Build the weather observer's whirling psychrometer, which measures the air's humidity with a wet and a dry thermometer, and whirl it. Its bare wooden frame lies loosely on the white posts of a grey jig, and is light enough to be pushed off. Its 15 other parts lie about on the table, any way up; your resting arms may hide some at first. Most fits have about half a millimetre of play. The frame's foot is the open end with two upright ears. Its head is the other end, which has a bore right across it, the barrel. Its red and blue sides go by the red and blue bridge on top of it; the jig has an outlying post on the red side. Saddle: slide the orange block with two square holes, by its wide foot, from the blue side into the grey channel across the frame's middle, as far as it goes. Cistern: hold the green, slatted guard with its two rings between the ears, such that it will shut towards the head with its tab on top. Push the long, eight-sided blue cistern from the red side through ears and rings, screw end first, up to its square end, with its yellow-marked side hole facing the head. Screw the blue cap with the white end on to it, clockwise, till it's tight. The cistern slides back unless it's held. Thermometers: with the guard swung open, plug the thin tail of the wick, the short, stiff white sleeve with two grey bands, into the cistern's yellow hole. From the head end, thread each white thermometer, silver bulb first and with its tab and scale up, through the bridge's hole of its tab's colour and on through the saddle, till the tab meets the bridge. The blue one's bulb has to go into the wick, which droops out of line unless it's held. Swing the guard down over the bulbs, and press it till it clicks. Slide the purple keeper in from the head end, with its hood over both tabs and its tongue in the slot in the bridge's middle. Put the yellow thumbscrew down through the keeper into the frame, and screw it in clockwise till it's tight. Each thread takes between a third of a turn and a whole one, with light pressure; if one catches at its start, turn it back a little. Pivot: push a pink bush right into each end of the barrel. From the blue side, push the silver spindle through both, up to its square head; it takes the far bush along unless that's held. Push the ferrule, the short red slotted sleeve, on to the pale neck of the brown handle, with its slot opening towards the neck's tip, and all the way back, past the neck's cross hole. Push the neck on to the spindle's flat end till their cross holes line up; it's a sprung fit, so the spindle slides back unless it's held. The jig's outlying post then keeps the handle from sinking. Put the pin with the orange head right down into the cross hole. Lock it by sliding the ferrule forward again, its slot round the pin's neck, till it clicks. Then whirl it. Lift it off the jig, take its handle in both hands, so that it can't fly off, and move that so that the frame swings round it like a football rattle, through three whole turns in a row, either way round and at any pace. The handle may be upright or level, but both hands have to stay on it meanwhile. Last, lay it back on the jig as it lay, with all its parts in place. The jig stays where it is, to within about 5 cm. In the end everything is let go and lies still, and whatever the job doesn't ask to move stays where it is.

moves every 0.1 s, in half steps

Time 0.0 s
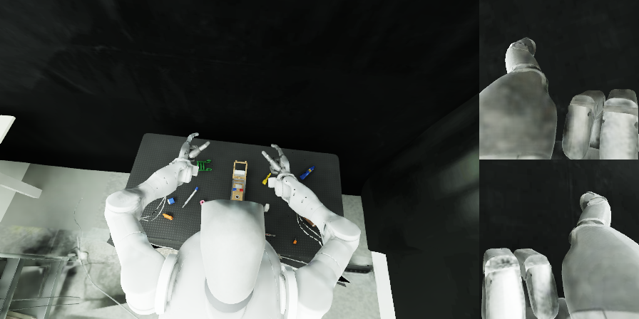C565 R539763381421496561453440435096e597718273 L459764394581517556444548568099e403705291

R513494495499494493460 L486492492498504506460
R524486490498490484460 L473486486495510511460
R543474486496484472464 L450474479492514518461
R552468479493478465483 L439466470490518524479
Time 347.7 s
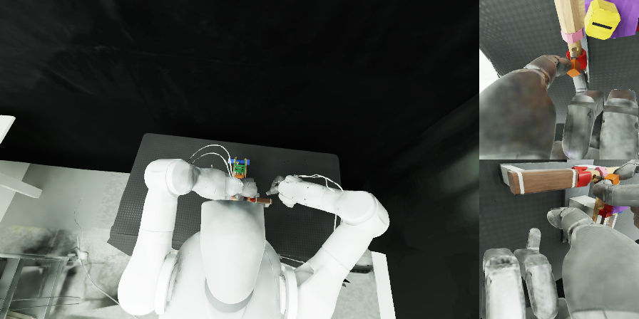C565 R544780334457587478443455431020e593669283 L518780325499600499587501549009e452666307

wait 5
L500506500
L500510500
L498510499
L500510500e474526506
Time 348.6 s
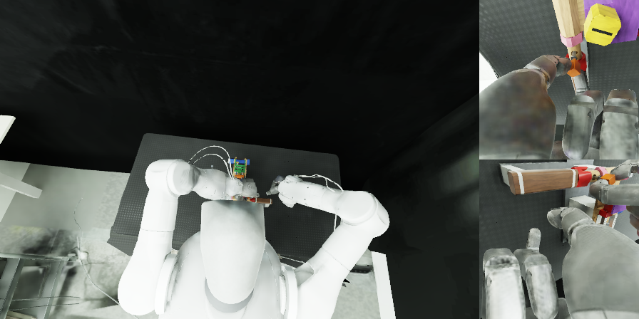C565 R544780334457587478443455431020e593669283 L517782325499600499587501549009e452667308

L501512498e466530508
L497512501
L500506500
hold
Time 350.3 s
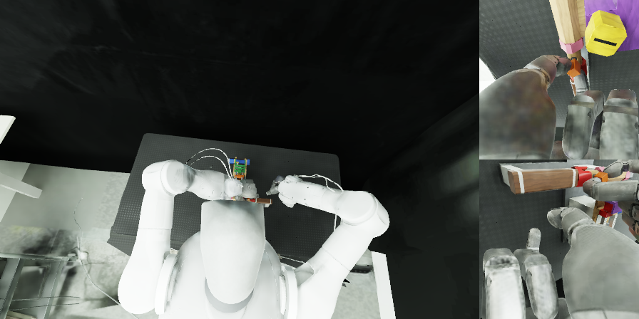C565 R544780334457587478443455431020e593669283 L517785325499600499587501549009e447673309

L500502500500500500506
L497498503500500500522
L494496504500500500517e478508501
L497496503500500500510e480508500
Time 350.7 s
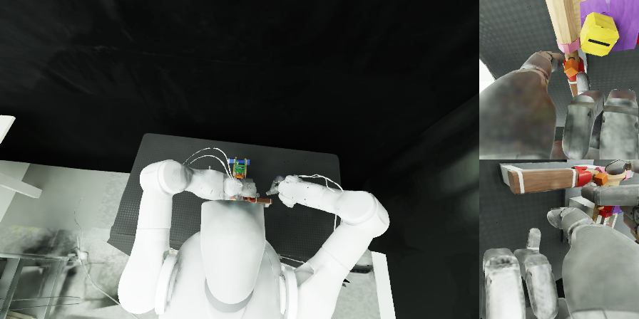C565 R544780334457587478443455431020e593669283 L517784326499600499587501549028e445673309

hold
hold
hold
R503494484499504502519 L500478500
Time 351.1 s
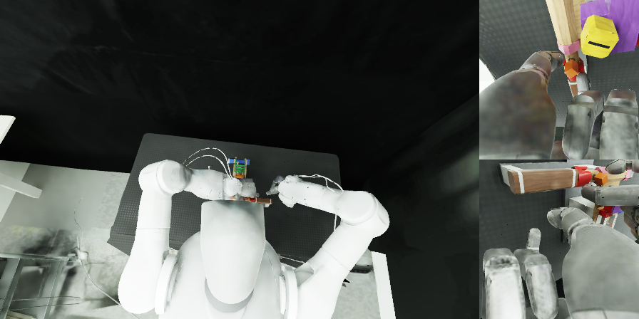C565 R544779333457587478443454432024e594668282 L517783326499600499587501549029e443672309

R503488467500508506519 L500454500
R506480446500516515510 L488430503494488493500
R505476431500524522500e540474452 L474418504491478485500
R501478426501534529500e546486441 L456428507486464477500
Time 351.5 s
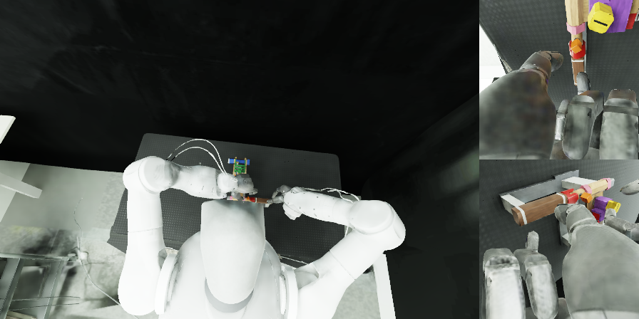C565 R544776320443581485440447440037e602667274 L513769326507600494581498559029e433665307

R496480427501540533500 L445442507481452468500
R492490431499546539500 L438466508478448465500
R488494441500548541500 L438486508476448464500
R483502452501550544500 L437510506475448466500
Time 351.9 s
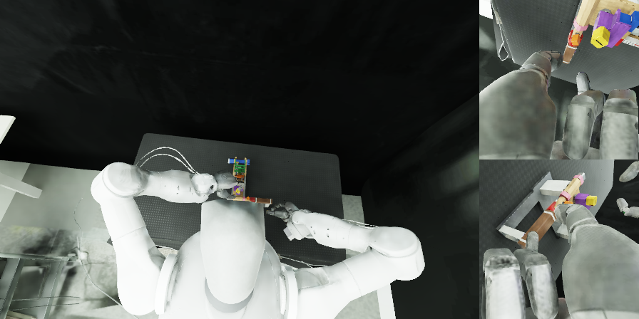C565 R542773308423564505440432457037e614673258 L502763327533593486557493582029e413666301

R480508461500552546500 L437526506477446466500
R477516473498552545500 L440548503477448466500
R475522483498552545500 L443562502478452469500
R473534493497550542500 L452578501481460473500
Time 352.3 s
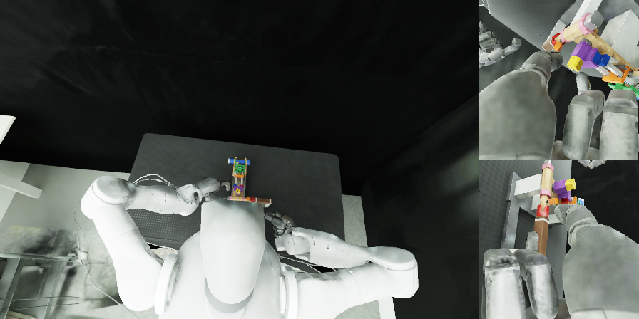C565 R536776303415531542458412480037e619692248 L489774328562578490517499599029e400682294

R470540505497548542500 L461588501484466476500
R462546519498546540500 L486568496490480487500
R459550530499544539500 L509542495497494497500
R456550547499534532500e461608501 L512516498e500528494
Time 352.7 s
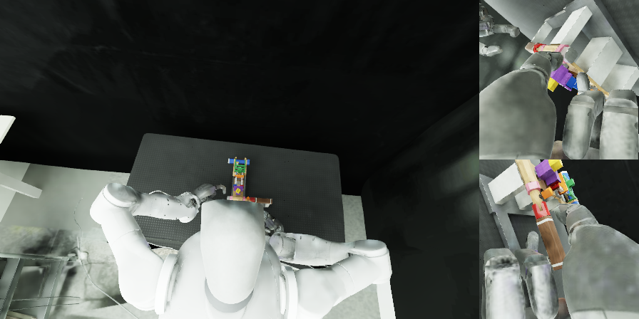C565 R529785311428508569480403490037e613710255 L487785328570571494505504600029e401694293

R461552557497528527500 L505504498e490518487
R472532545497516516500 L498504499
R480510531500504506500
R490500518e493516491
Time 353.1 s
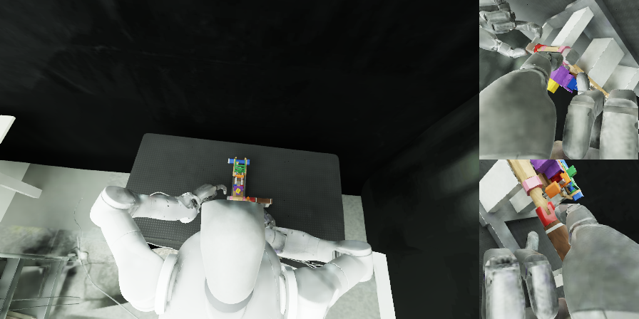C565 R525790319435502576488401493037e607721255 L487786328570571494505504600029e400695292

R496500505e500512485
R502506494
hold
hold
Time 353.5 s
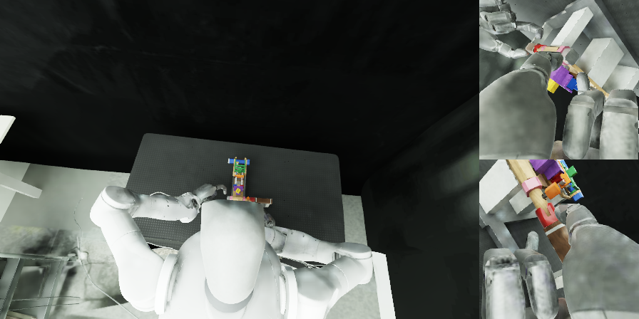C565 R524790319435502576489401493037e607723253 L487786328570571494505504600029e400695292

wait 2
R495498511 L506508500
R491498520501500498500 L515516500
R490498524 L519518497
R488498523e491520492 L519518497500498500500
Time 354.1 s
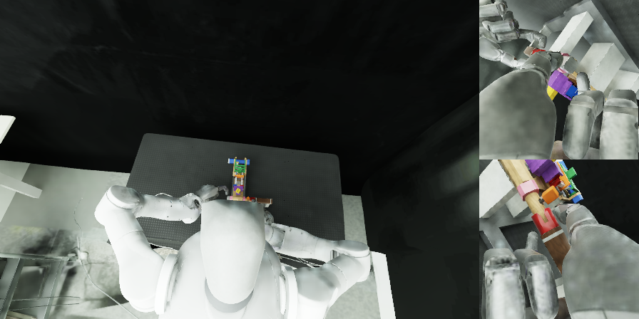C565 R523789324435502576488401492037e605724255 L490789328569572494505504600029e402698293

R492498514e493518486 L512510498e502518494
R498504499 L505502498e493512491
hold
hold
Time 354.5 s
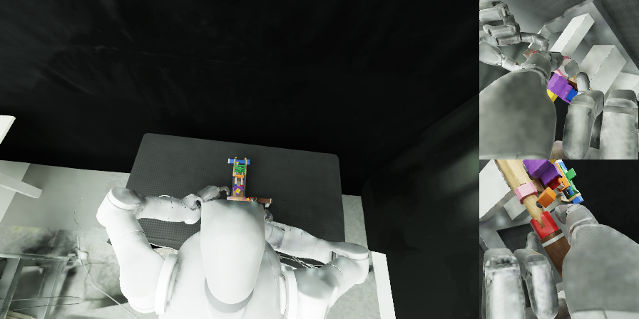C565 R522790324435502576488401492037e605725254 L491790328570572495504504600029e402700292

R501500503503500499491 L502500501498500499490
R502502505503500499491 L504500502498500499490
R501500503500500500492 L504498502500500500492
R501500503e500512480
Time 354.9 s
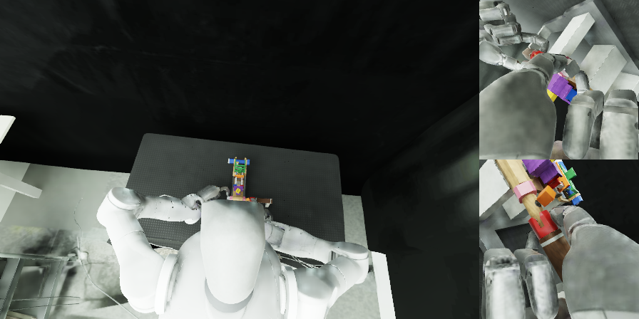C565 R522790325435502576488401492028e605726254 L491790328570572494504504600019e402700292

R501500503500500500474e500512480 L502500501500500500482e493508491
R502504496500500500475 L502500501500500500484e493508491
R501502498500500500480 L500500500500500500486
R501502498500500500480 L500500500500500500486
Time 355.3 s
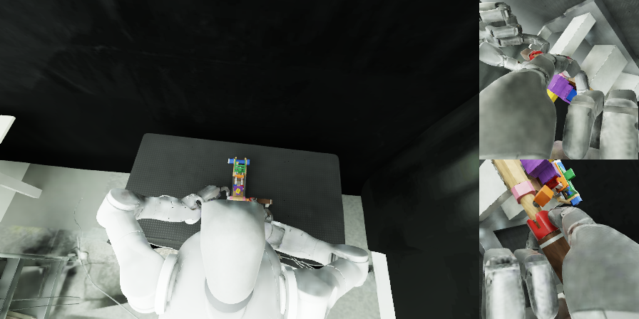C565 R522789325435501576488401491022e605727252 L491790328570572494504504600016e402701291

R500502500500500500480 L500500500500500500487
hold
hold
hold
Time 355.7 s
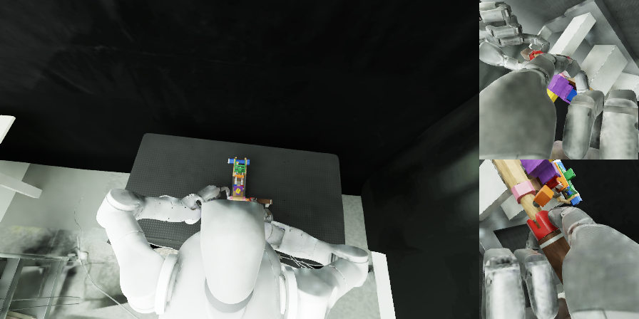C565 R522790325435501576488401491022e605727251 L492790328570572494504504600016e402701291

hold
R500500500484500502490
R500500500470502505490
R502498501467502506490
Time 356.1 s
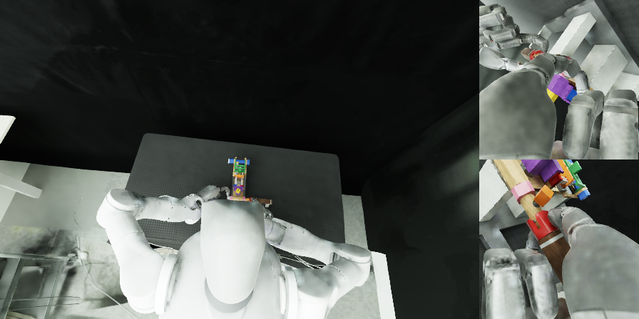C565 R522790326435511575490401505022e606725252 L492790328570572494504504600016e402701291

R500498500465502507490
R499498502465502505490
R499498502466500503490
R499498502466500503490
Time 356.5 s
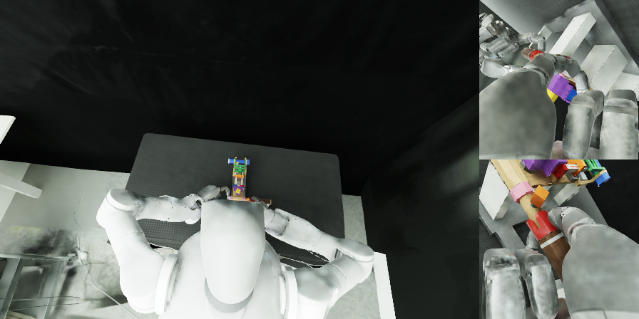C565 R522790326435526571493404528022e606722255 L492790328570572494504504600016e402701291

R499498502466500503490
R499498502466500503490
R497498503464500502490e494468545
R497498503464500502490e493454558
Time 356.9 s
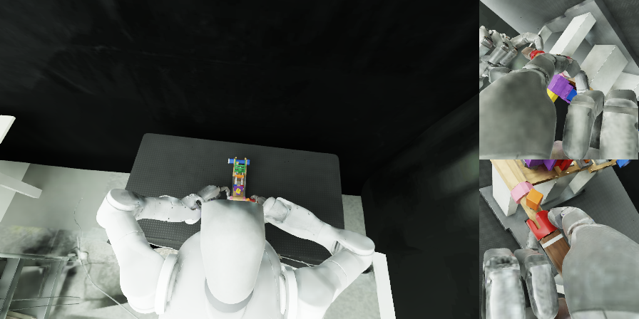C565 R522790326434544561496417556022e605717263 L492790328570572494504504600016e402701291

R498496504466500503490
R498496504466500503490
R497498501466500503490
R498496504467500501490
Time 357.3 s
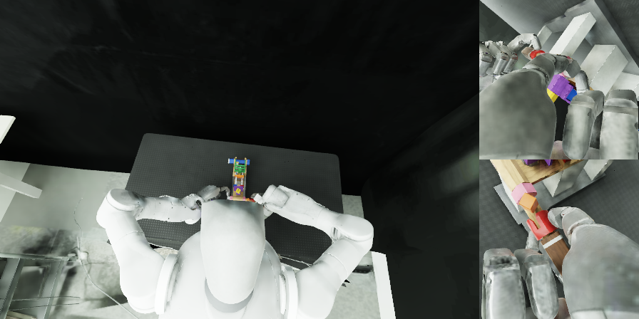C565 R522790326433557548498435576022e602706274 L492790328570572494504504600016e402701291

R497496503467500501490e465444557
R497496503482500501490
R498498504
hold
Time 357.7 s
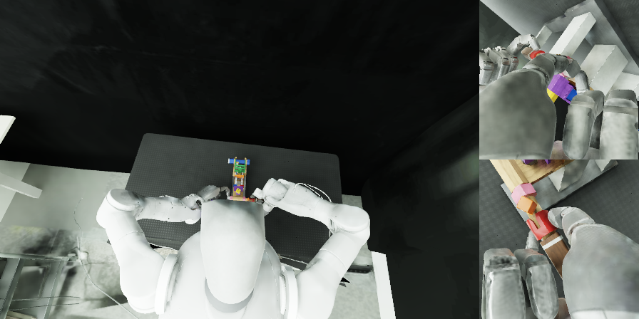C565 R522790326433562541498444583022e598700280 L492790328570572494504504600016e402701291

hold
hold
R497498501490500502490
R497500501481500505490
R497500501476500505490
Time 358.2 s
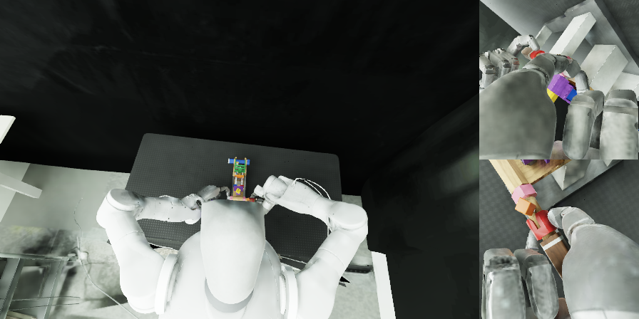C565 R522790326432564535500452588022e596699282 L492790328570572494504504600016e402701291

R496500500476500505490e462464538
R493498501488498503490e467462532
R492496503
R495498502
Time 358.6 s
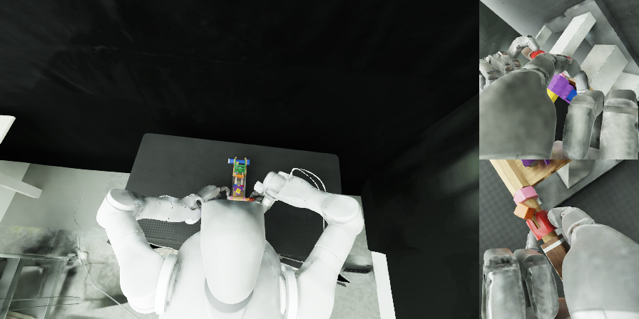C565 R521790326430566529500459591022e591694288 L492790328570572494504504600016e402701291

hold
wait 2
R496500500496500500490
R493500501490500502490
R490498502493498501490e448446535
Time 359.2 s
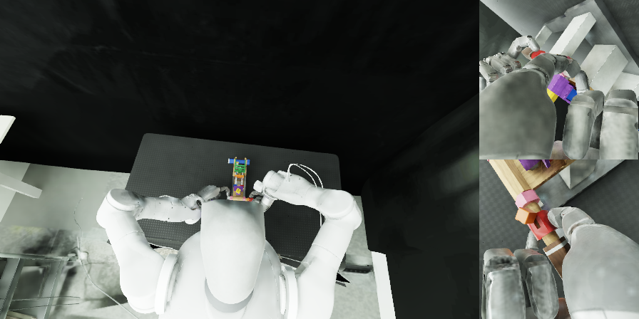C565 R520790326430566528501463593022e587689291 L492790328570572494504504600016e402701291

R490498502e466470518
R490498502
R490500502
R488500502
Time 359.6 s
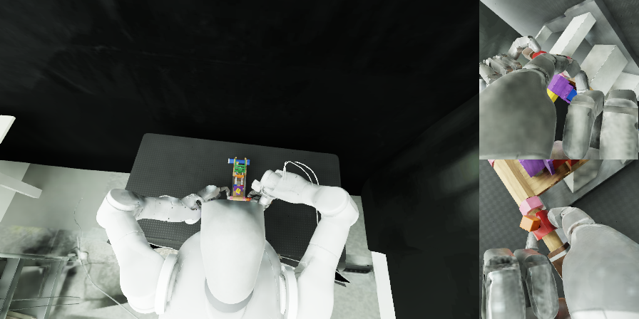C565 R518790326430566527501463593022e583687293 L492790328570572494504504600016e402701291

R488500502e486494507
R495500502e489492506
hold
hold
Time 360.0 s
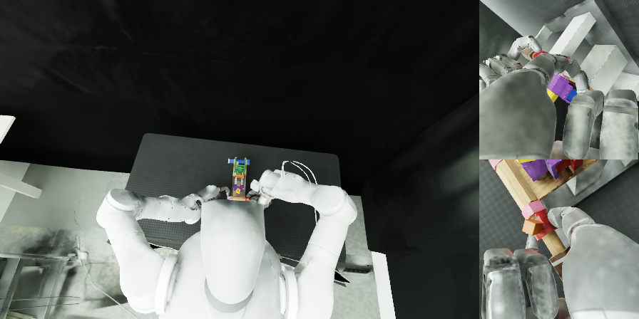C565 R517790326430566527500463593022e582687293 L492790328570572494504504600016e402701291

hold
R500500500500500500514 L500500500500500500514
R500500500500500500507
R498496499500500500525 L498500499500500500521
R498494499500500500518e483478508 L494502498500500500511
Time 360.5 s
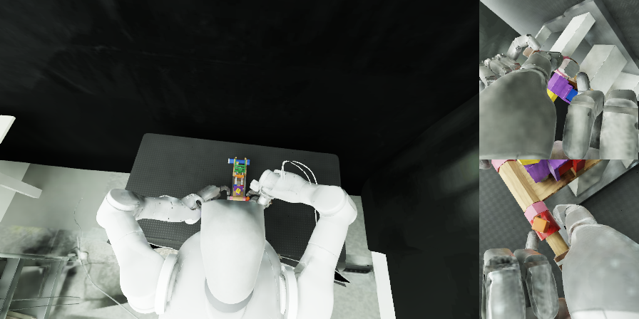C565 R516790326430566526501463593038e581686293 L491790328570572494504504600031e401701291

R500494500501500498510e479474509 L494502498500500500505e488508486
R499496502 L496500498e488510486
L496502498
hold
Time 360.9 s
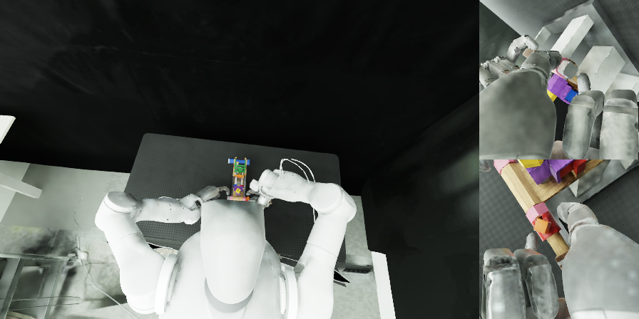C565 R516789326430566527500463593043e580683294 L490790327570572494504504600033e399702289

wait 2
R509480493 L487486501
R518460484 L473472502
R529446499511492494522 L448464504
R537438516521482487522 L429462505
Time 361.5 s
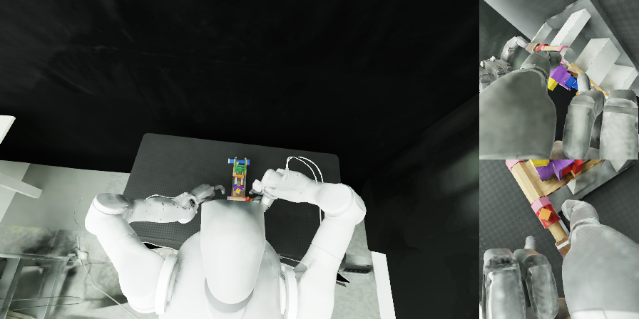C565 R520780325431567527494458591058e582675292 L483784328569572494504504600033e394697285

R541442537532470481512e481418490 L420468505
R541452548538464477500e464418493 L418476504
R533456555541460476500 L453488504
R532462557542460477500 L488496502
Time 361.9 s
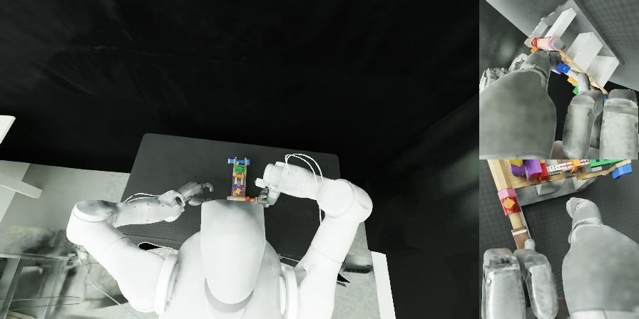C565 R528771334435570528468441574064e578662290 L470781328569572495504504600033e386692279

R527462559542460479500
R522460561540460478500e462456493
R513458562540458478500e457458495
R507458561541458480500
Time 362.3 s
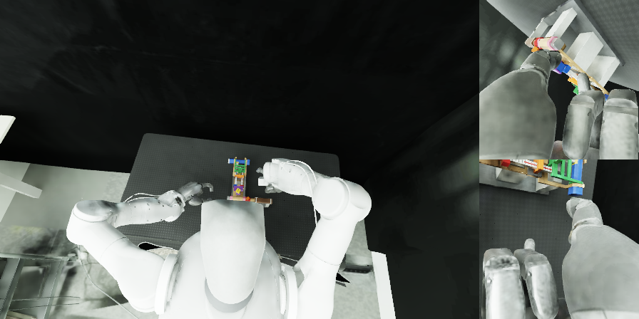C565 R532762348438572530436431534064e571652288 L470780328569572494504504600033e386692279

R501456559538458481500
R497454559538456481500
R487452555539454480500
R483450551538456481500
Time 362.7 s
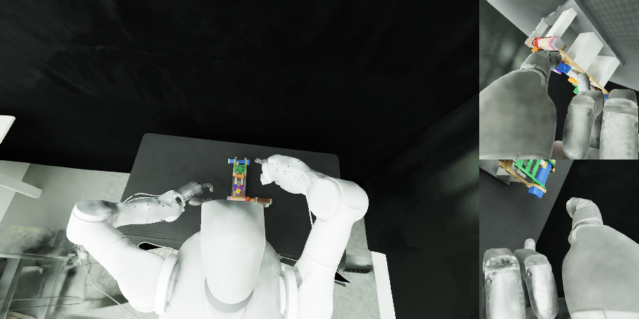C565 R531752360438572531423437490064e566647287 L470780328569572494504504600033e386692279

R476450546537454483500
R471452542536452481500
R464454535536452481500e501496498
R459456530536452482500e509500499
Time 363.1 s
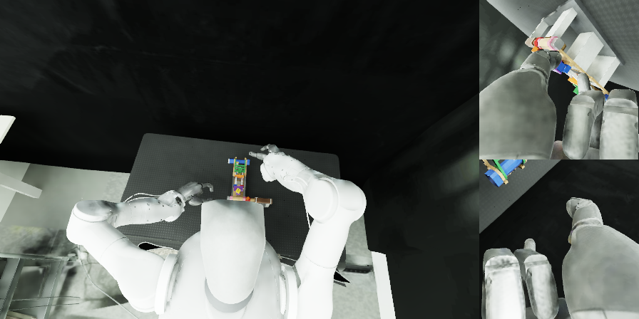C565 R524742369437572528427457447064e563645286 L470780328569572494504504600033e386692279

R459460524536450482500
R453462515535448480500
R450468505532448481500
R448472500532446481500e504504502
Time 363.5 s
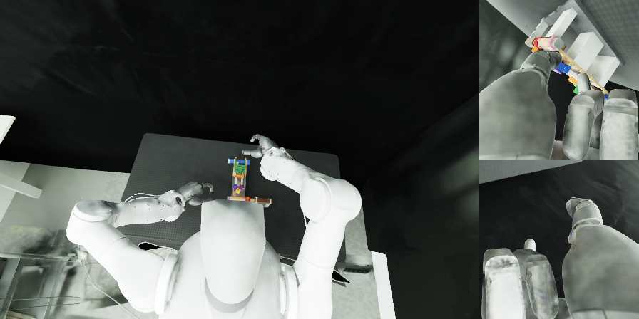C565 R514735371438575522451484414064e560644286 L470780328569572494504504600033e386692279

R449480492531446478500e509508504
R453486487531446478500
R452494480529444478500
R454502474529444478500
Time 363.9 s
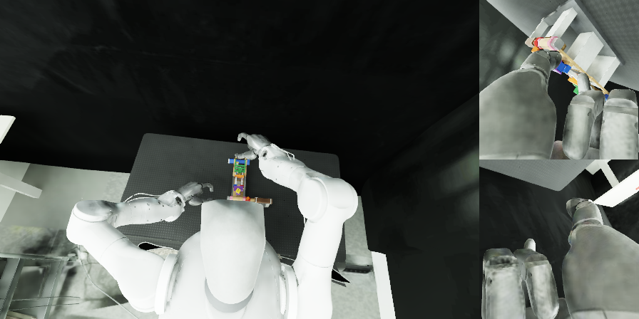C565 R504732368443581514490511401064e558645287 L470780328569572494504504600033e386692279

R459512468527444477500e501512509
R464518463526444474500e509514510
R474526463524446473500
R479534458524444473500
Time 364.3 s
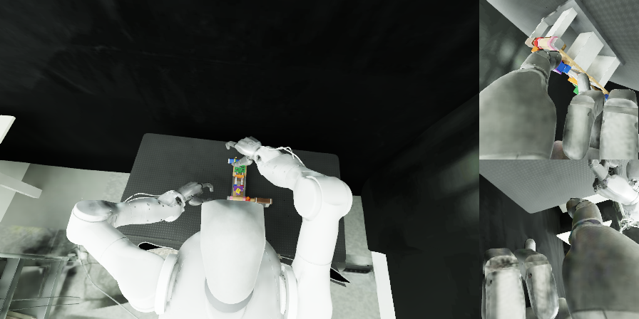C565 R497737360455589509535527410064e556647288 L470780328569572494504504600033e386692279

R486542457522446473500e489516511
R491548459521448470500e495518513
R503554467521450472500
R508560465521448470500
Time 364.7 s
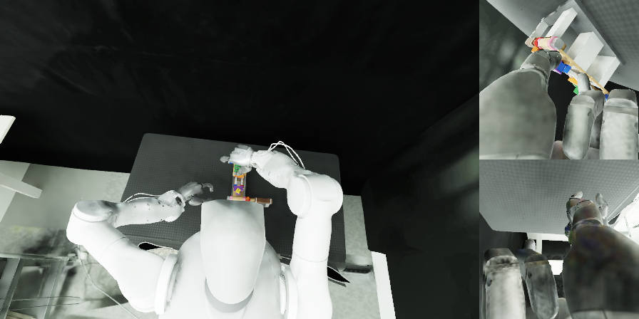C565 R497748352472596510573527437064e551650291 L470780328569572494504504600033e386692279

R514566467520450467500
R518568473520452467500e479524513
R525574478518454468500e491532516
R530576485517460470500
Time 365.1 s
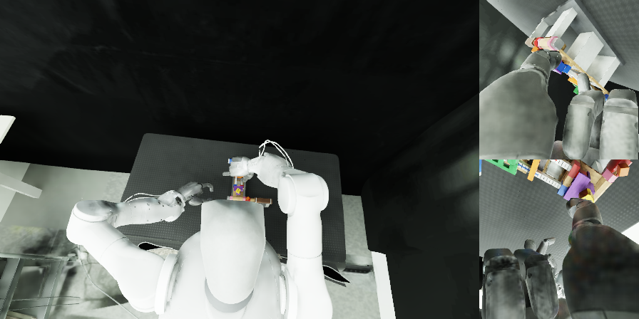C565 R502763347492598518595513470064e546656294 L470780328569572494504504600033e386692279

R527582488516464472500
R526586494515468476500e506554522
R516566494508482486500e516546518
R504544495502496496500
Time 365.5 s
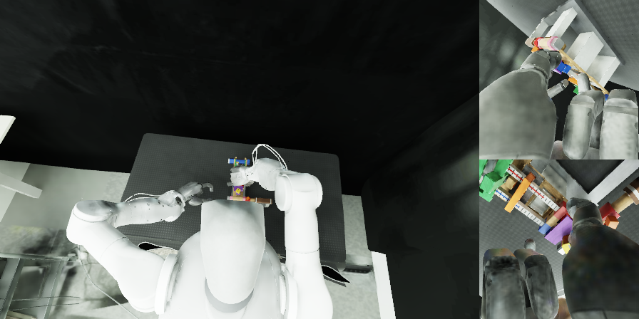C565 R506778345502597525599501489064e546664297 L470780328569572494504504600033e386692279

R501520498
R501506498e510506502
Re510502502
hold
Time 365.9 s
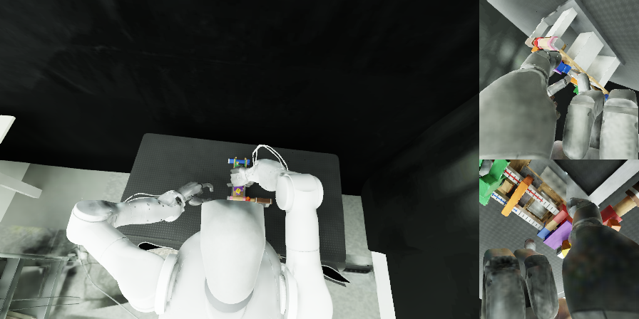C565 R506779345502597525599501489064e547667298 L470780328569572494504504600033e386692279

hold
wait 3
R501512498
R501522498
R499526497
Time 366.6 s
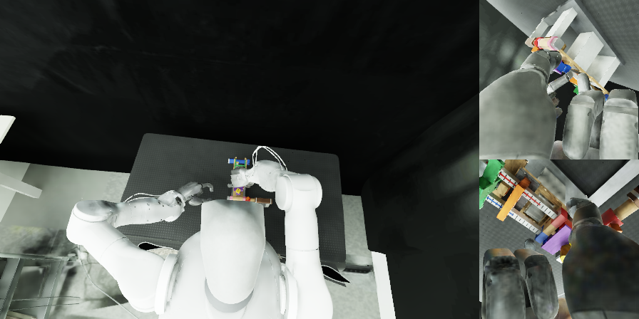C565 R506782345502597525599501489064e547669298 L470780328569572494504504600033e386692279

R498526495e535530508
R499514497e537522505
R506504502
hold
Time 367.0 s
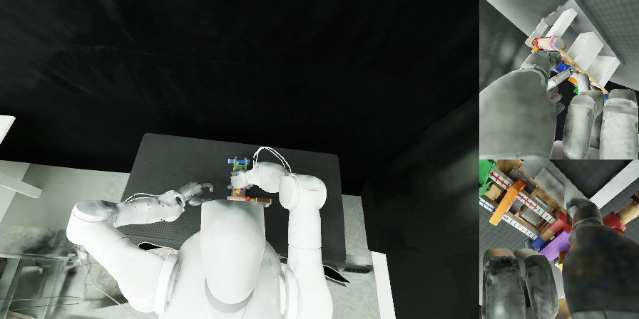C565 R506785344502597525599501489064e551672299 L470780328569572494504504600033e386692279

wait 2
R498500499500500500491
R499500497500500500491
R499500497500500500492e528508501
Re539512501
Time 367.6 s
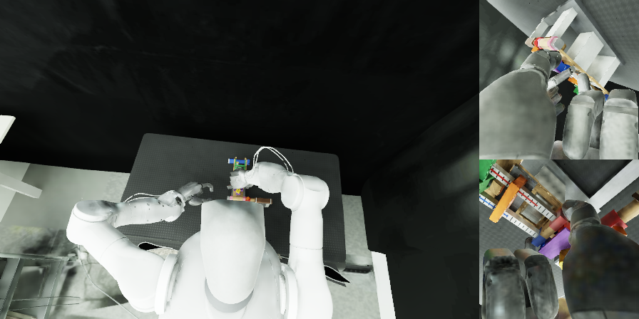C565 R506785344502597526599501489054e553672299 L470780328569572494504504600033e386692279

R503502499500500500460
R501500498500500500460
R501500498500500500460
R500500500500500500460
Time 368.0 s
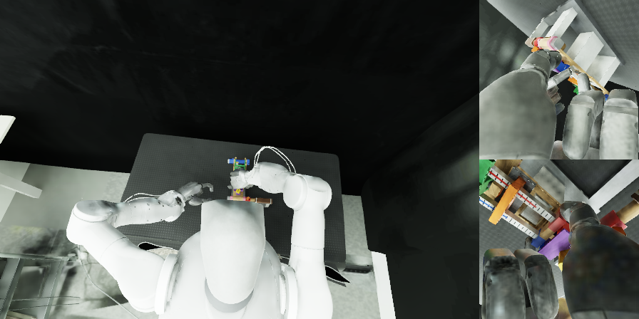C565 R506785344502597526599501489050e555673299 L470780328569572494504504600033e386692279

R500500500500500500460
hold
hold
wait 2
R500476500 L496482509501500498509
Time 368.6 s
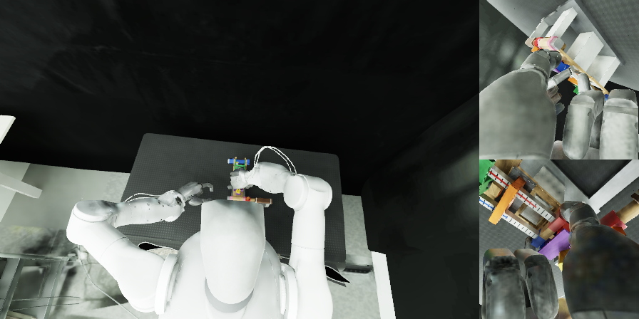C565 R506784344502597525599501489050e556672299 L470780329570572494504504600035e386691278

R500452500 L494464519503500497509
R500432504493508501490 L492438534507500494505
R501422509483518504490e547470485 L490418544508500491500
R501440513472530505490e551498491 L486398553509500489500
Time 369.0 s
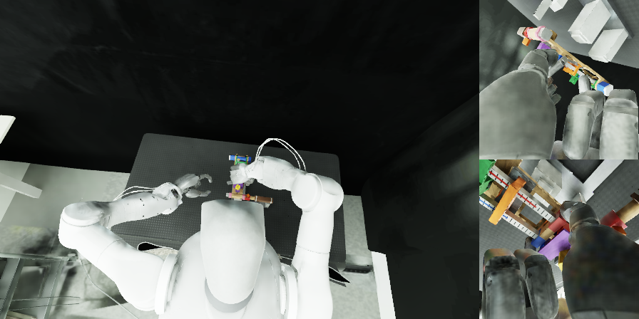C565 R506771344503599516598501480050e562666297 L469765336574568497504499600041e383686275

R505460515464540509490 L485388557512500488500
R502474512459542509490 L486386559512500488500
R501478513459542509490 L487386557512500488500
R502480512459540509490 L487384557512500488500
